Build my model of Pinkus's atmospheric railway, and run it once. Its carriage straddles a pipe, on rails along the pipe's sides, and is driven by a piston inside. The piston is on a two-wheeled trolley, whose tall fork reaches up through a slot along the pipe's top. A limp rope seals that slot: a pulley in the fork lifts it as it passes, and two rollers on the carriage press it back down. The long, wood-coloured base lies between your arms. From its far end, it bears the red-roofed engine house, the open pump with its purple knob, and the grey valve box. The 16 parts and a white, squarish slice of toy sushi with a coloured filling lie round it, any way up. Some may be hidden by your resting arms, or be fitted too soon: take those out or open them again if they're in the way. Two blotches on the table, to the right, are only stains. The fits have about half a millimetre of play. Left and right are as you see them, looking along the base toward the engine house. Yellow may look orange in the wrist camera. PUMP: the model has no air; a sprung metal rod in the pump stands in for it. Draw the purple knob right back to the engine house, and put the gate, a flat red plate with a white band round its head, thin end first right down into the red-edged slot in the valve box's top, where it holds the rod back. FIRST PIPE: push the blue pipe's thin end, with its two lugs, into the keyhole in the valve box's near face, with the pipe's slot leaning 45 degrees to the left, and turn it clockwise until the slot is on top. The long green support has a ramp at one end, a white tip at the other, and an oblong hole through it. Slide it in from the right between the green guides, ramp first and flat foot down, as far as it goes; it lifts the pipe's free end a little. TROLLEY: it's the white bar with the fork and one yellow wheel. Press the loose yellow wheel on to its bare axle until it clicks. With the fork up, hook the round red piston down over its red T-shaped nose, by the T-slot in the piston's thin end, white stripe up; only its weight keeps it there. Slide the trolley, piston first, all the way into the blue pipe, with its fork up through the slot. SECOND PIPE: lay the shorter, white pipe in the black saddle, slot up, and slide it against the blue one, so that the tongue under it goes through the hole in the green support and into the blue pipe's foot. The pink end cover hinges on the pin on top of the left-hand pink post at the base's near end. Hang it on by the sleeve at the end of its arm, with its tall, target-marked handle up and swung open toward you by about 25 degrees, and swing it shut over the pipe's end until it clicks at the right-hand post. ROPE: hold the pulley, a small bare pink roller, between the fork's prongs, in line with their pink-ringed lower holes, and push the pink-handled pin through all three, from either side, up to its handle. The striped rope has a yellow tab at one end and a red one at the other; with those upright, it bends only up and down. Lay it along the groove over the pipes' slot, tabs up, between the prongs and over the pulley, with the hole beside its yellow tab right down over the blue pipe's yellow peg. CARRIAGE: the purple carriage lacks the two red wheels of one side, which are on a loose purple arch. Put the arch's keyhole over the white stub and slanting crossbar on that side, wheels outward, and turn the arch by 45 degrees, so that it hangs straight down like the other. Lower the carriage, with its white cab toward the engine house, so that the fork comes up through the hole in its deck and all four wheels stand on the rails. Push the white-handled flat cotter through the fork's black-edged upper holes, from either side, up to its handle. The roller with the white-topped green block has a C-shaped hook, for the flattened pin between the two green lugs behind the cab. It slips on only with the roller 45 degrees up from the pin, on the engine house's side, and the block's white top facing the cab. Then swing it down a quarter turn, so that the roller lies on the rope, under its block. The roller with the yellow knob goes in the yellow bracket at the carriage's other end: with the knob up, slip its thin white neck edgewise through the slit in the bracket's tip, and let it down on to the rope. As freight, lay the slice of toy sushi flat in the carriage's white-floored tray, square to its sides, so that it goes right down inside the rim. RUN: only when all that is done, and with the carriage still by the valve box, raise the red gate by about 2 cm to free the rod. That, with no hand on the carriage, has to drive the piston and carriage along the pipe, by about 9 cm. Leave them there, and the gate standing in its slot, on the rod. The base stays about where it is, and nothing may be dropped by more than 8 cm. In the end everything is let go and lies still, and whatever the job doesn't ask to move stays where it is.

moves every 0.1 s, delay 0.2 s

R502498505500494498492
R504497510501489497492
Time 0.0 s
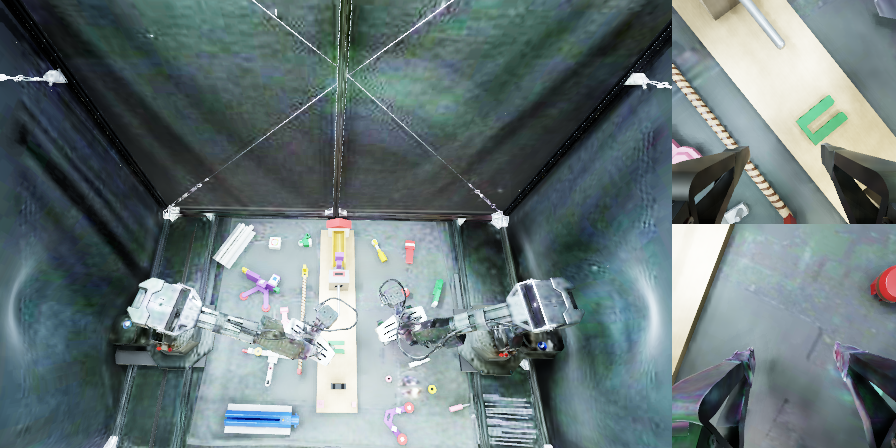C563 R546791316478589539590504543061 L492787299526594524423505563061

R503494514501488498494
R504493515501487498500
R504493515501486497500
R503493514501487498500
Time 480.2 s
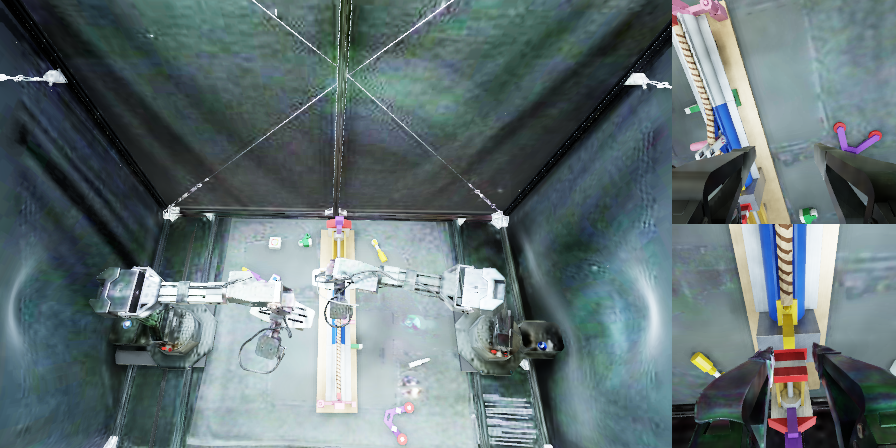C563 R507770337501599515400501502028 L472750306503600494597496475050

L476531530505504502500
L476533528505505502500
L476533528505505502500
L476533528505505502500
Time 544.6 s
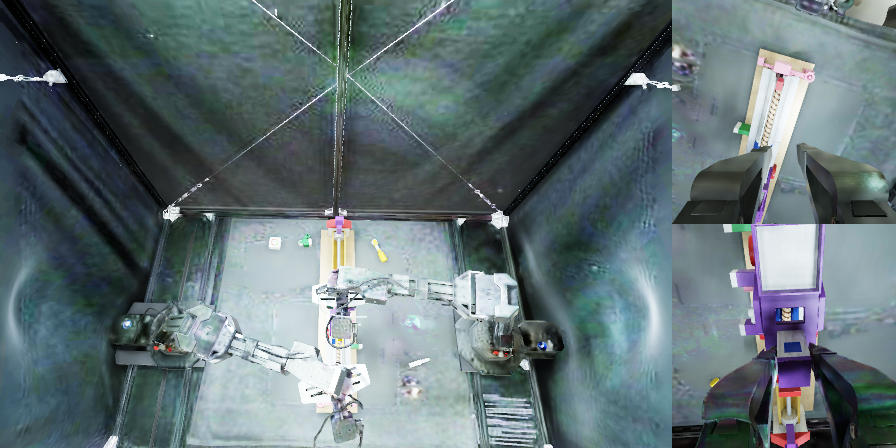C563 R507755318499600499400499501022 L502745268501600504597498526021

R499503497
R499503497
R499502497
R500502497
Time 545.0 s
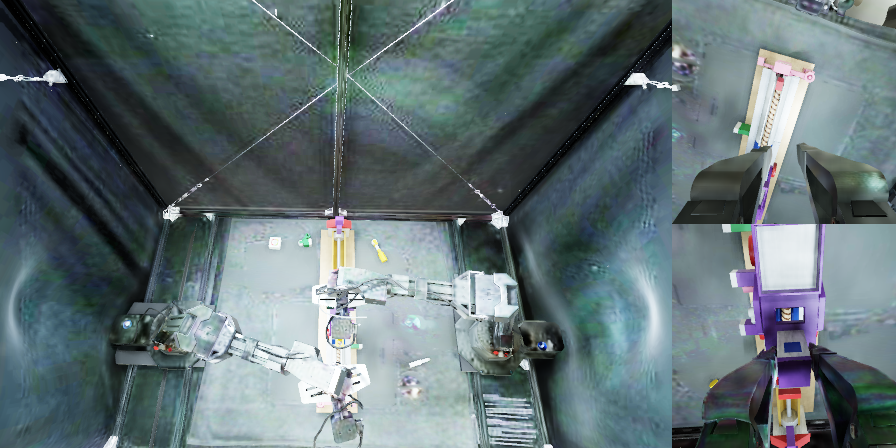C563 R507756317499600499400499501022 L502745268501600504597498526021

R499501498
hold
hold
hold
hold
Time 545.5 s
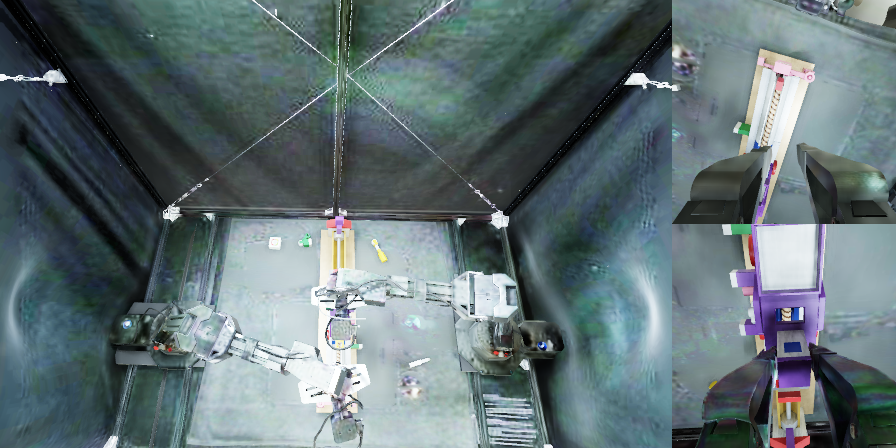C563 R507757317500600499400500500022 L502745268501600504597498526021

hold
R500499499499500500490
R500499499
R500501499
R500503500
R500505500
R501506500
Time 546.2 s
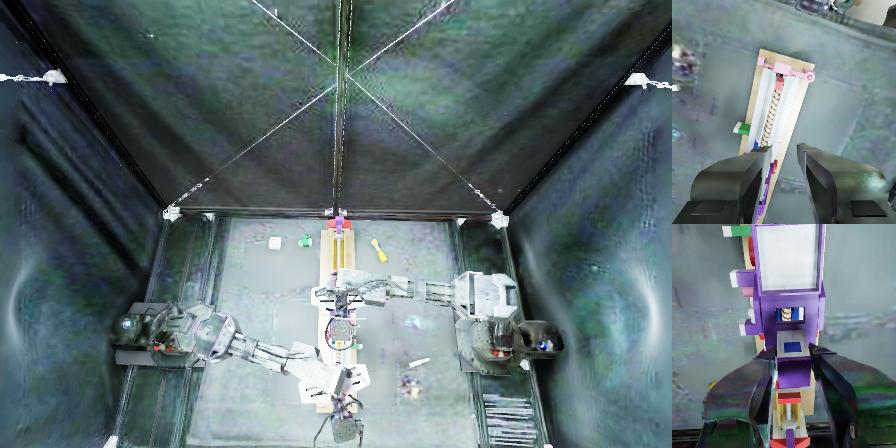C563 R507757317499600499400499500022 L502745268501600504597498526021

R501507499
R501507499
R501505499
R501505499
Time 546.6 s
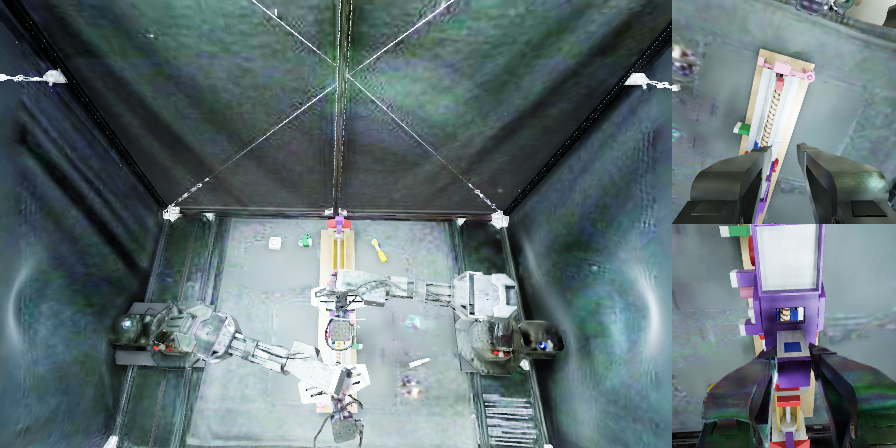C563 R507758317499600499400499500022 L502745268501600504597498526021

R501506500
R501506499
R502505499
R501503499
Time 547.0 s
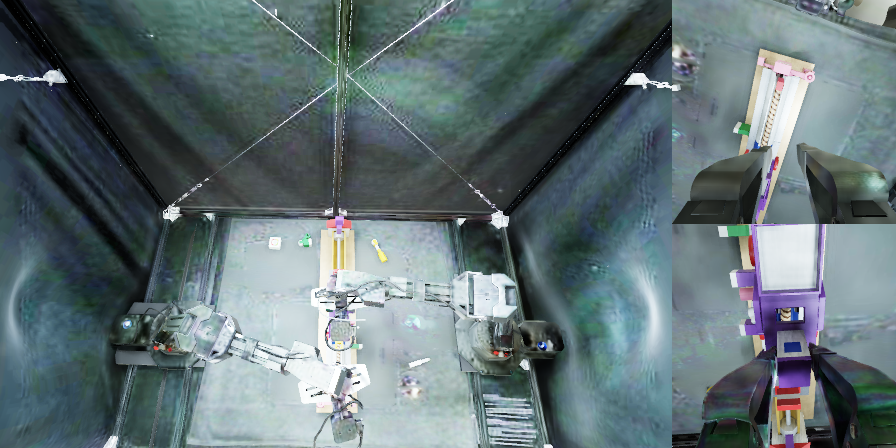C563 R507760317499600499400499500022 L502745268501600504597498526021

R501502500
hold
hold
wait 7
R500502500
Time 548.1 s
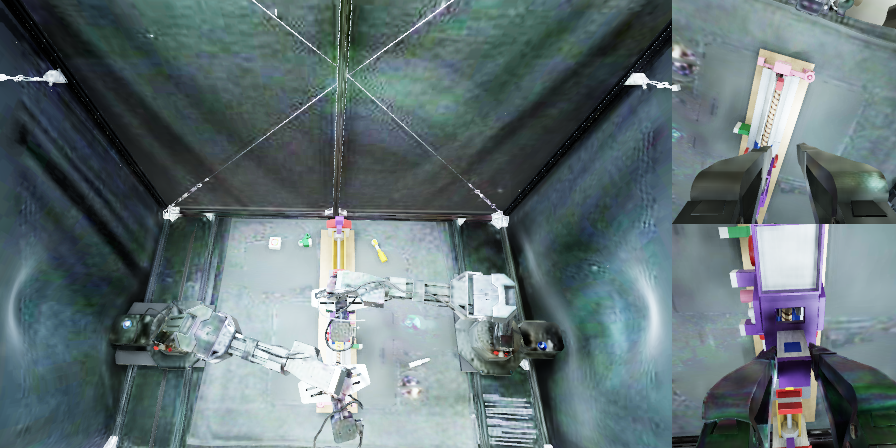C563 R507761316500600498400500500022 L502745268501600504597498526021

R500504501
R500504500
R500504501
R500505501
R500505502
R500503501
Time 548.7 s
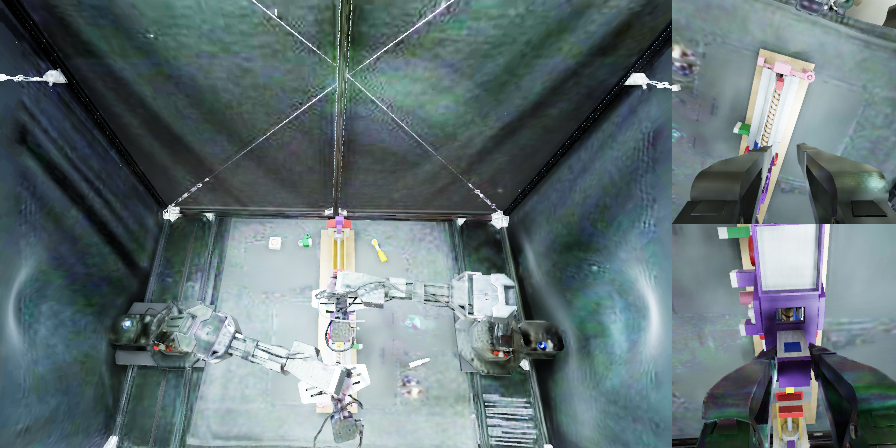C563 R507762316500600498400500500022 L502745268501600504597498526021

hold
hold
hold
hold
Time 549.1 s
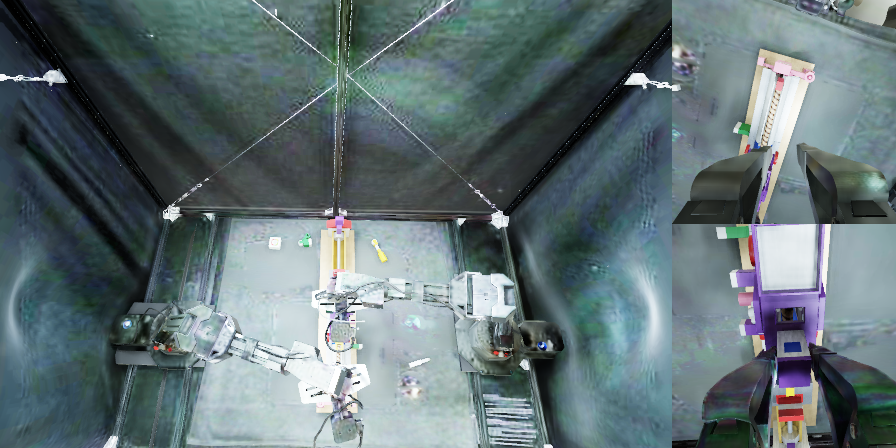C563 R507764316500600498400500500022 L502745268501600504597498526021

R500501501
R500503501
R500505501
R500504501
R500505501
R500505501
R499505501
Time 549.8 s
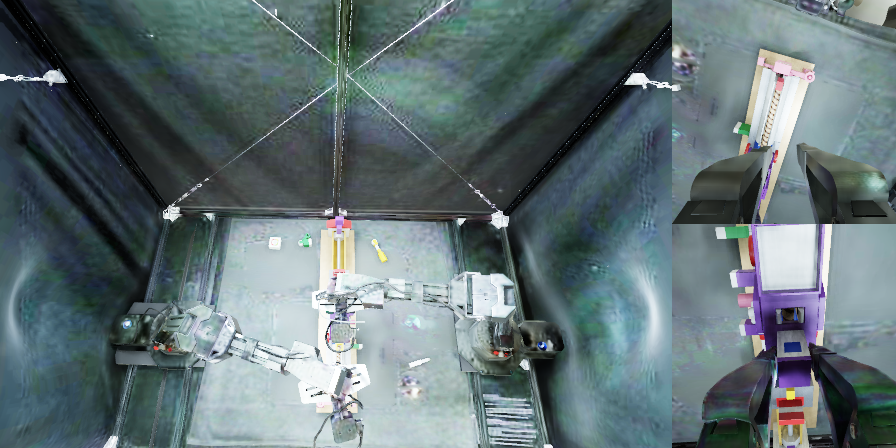C563 R507765316500600498400500500022 L502745268501600504597498526021

R499504500
R500504501
R500506500
R500505501
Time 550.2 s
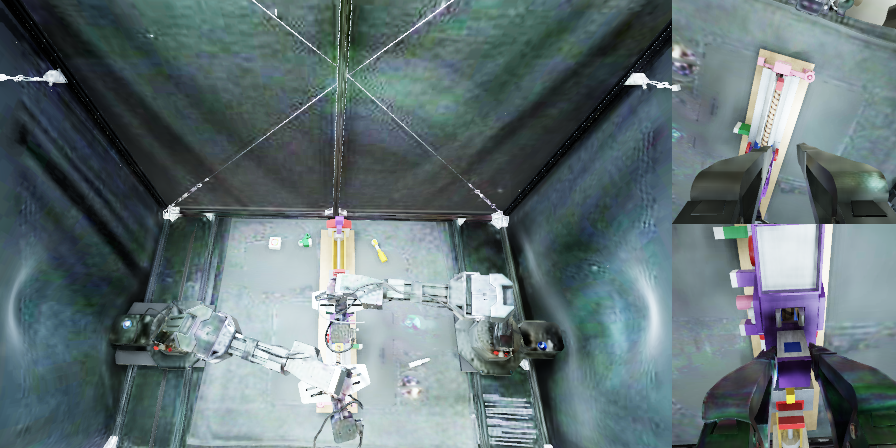C563 R507766316500600498400500500022 L502745268501600504597498526021

R500505500
R500503500
hold
hold
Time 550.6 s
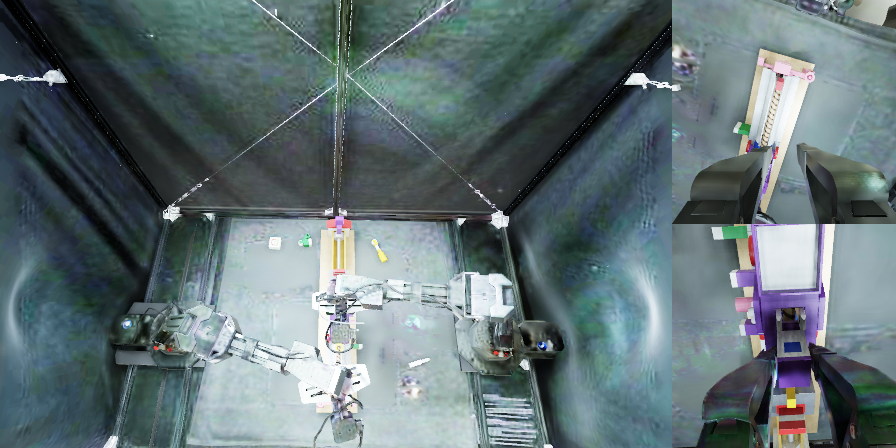C563 R507768316500600498400500500022 L502745268501600504597498526021

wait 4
R499500501500500500520
R499500501500500500520
R500500500499500499517
R499498500
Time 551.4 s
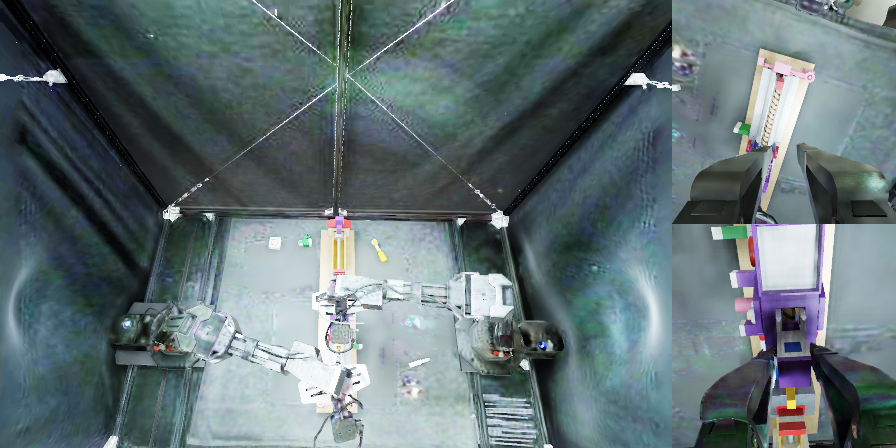C563 R507768316500600498400500500031 L502745268501600504597498526021

R499498500
R498498501
R498498501
hold
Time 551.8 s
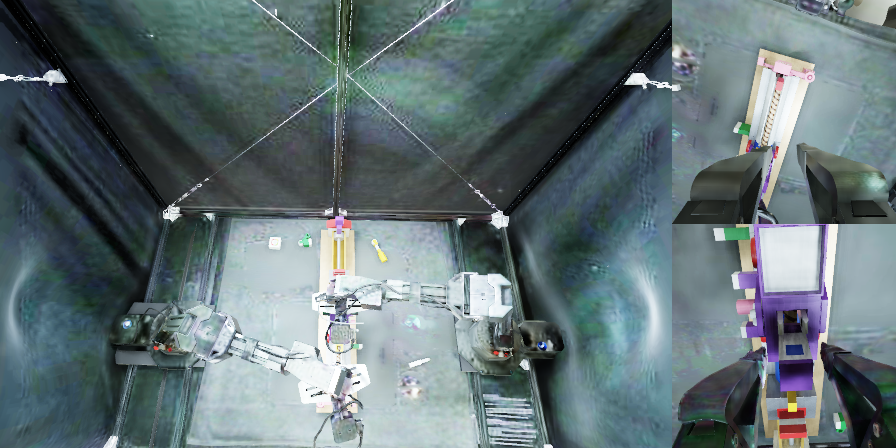C563 R507769316500600498400500500040 L502745268501600504597498526021

hold
R500494501
R500488501
R500489500
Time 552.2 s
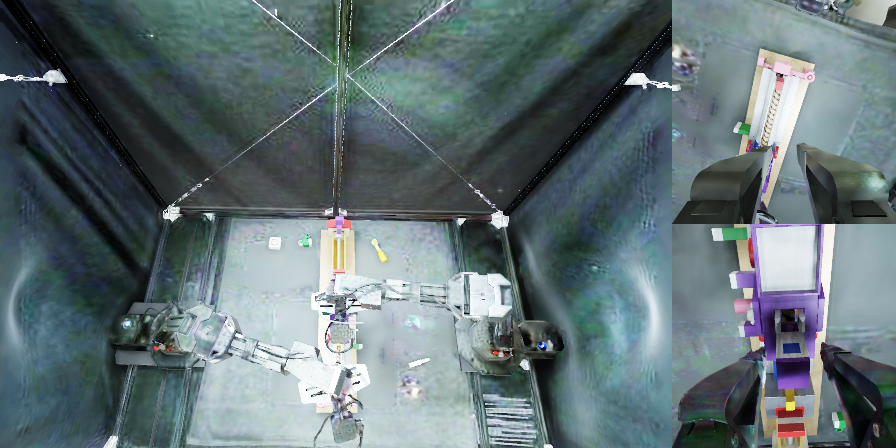C563 R507768316500600497400500500040 L502745268501600504597498526021

R500486500
R501484500
R500480500
R500477501
